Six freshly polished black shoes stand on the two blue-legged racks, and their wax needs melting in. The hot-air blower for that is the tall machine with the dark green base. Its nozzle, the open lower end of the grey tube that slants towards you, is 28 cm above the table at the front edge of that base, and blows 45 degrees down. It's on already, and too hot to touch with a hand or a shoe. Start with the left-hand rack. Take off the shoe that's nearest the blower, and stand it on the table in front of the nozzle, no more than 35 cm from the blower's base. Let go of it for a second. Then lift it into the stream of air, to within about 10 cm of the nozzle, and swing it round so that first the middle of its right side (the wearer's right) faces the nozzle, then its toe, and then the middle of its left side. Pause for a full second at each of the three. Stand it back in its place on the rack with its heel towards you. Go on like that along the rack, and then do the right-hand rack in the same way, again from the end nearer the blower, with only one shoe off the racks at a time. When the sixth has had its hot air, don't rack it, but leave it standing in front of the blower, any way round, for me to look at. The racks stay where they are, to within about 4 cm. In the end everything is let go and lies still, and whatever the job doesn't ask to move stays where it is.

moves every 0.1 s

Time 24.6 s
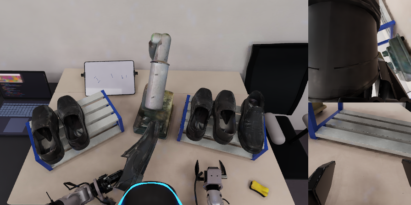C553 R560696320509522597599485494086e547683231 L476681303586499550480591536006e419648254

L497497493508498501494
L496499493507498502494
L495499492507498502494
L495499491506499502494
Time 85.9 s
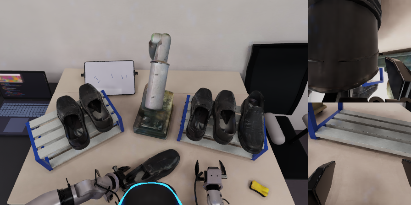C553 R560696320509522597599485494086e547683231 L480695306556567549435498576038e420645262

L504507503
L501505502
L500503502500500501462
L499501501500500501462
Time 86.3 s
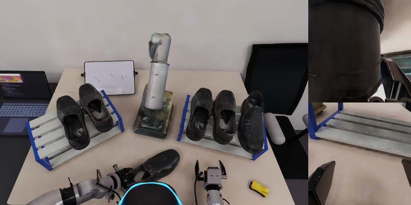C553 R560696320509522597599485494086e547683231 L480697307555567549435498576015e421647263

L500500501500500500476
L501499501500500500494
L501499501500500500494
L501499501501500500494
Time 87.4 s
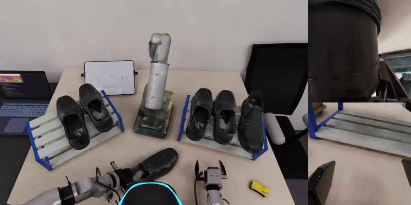C553 R560696320509522597599485494086e547683231 L479693307554569549434499575006e421644263

L520468495488496488494
L521479489483494488494
L516486487481492491494
L512487488480491493494
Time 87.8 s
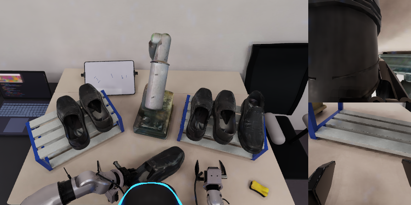C553 R560696320509522597599485494086e547683231 L485687303558572539430519568006e422642266

L511486488479491494494
L510484491479490494494
L508484492479489494494
L507484494479489493494
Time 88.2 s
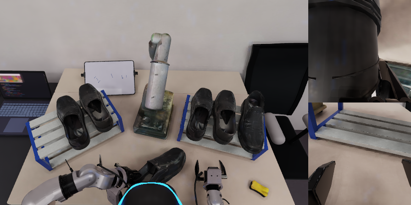C553 R560696320509522597599485494086e547683231 L488682300557577528424537553006e423641270

L506484495478490493494
L506484497478490492494
L505484499479490491494
L503485500479490491494
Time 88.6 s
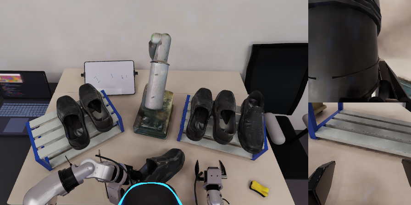C553 R560696320509522597599485494086e547683231 L489679298560579515422553533006e424639271

L502484502480490490494
L500483503480490489494
L498482504481490488494
L496481505482490487494
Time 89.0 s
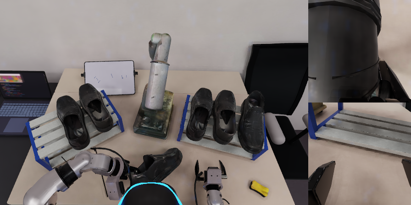C553 R560696320509522597599485494086e547683231 L487676299565576505424565509006e424639272

L495481505482489487494
L495480506483489486494
L494480507483488485494
L495478509484488484494
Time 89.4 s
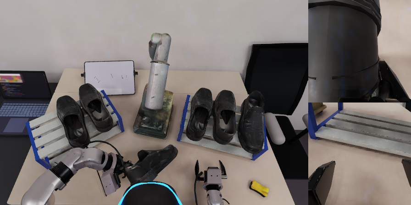C553 R560696320509522597599485494086e547683231 L484672301573568499433572484006e424638270

L495478511485488483494
L497476513486488482494
L498476515487488482494
L501474518487489481494
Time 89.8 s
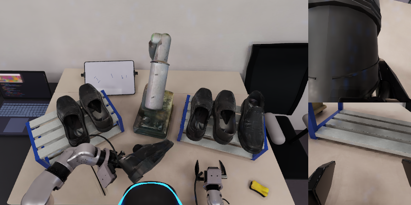C553 R560696320509522597599485494086e547683231 L482669304581558499445576464006e423639270

L503473520488489480494e502509506
L504473521489490481494
L503473523491490482494
L504471523494491483494
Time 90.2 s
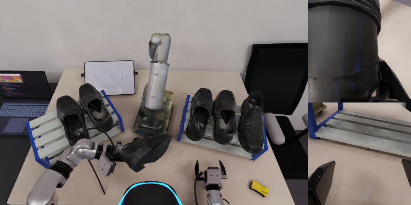C553 R560696320509522597599485494086e547683231 L483665309590544500463575445006e424642272

L504473521494492485494
L502479514497494489494
L501483508500497492494
L501485504503498495494
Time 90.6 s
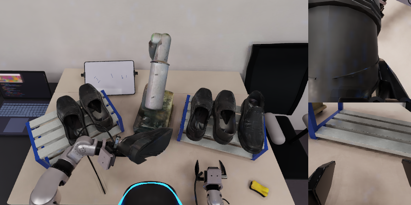C553 R560696320509522597599485494086e547683231 L484662314593537503474573437006e425643274

L501486504504499495494
L501486504504499495494
L502485503504499495494
L501487503503499496494
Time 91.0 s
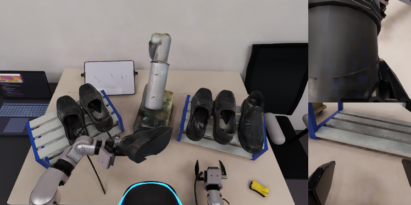C553 R560696320509522597599485494086e547683231 L484660314594535505476574438006e425643274

L501490502503500497494
L501495501
L501498500
hold
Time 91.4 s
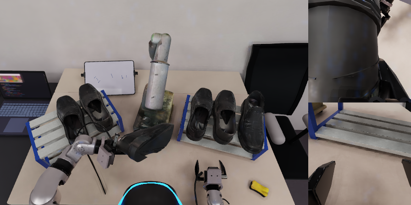C553 R560696320509522597599485494086e547683231 L484658315594533505477576439006e425643273

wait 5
L501508493505500499494
L501515485511500498494
L501522485517500498494
L501523490521500498494
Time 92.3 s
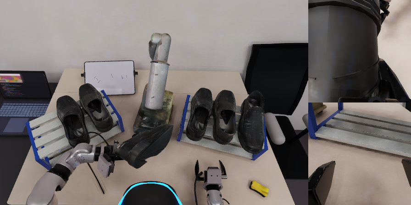C553 R560696320509522597599485494086e547683231 L484664312595529512481584449006e423645270

L501521495523500497494
L499521495524500497494
L498520496524498498494
L498519497525497498494
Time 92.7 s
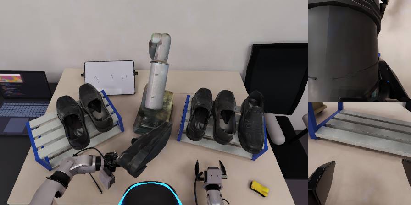C553 R560696320509522597599485494086e547683231 L483671310596521520485595473006e422651267

L499517498525495500494
L499515499525494500494
L497514500525491501494
L496512499525491501494
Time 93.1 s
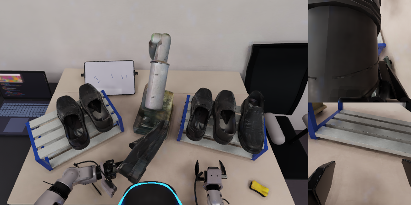C553 R560696320509522597599485494086e547683231 L482678309594514533486599498006e421655260

L495510496525491502494
L493507494525491503494
L491504491525491503494e497505473
L491501489525493503494e498504474
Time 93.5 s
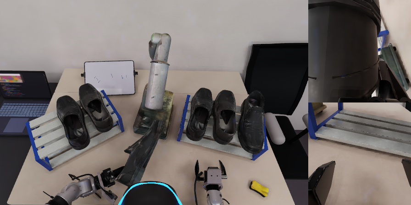C553 R560696320509522597599485494086e547683231 L479682306589507545482596520006e420657252

L494497493519495502494
L495495494516497502494
L495497492513497502494
L494500490511497502494
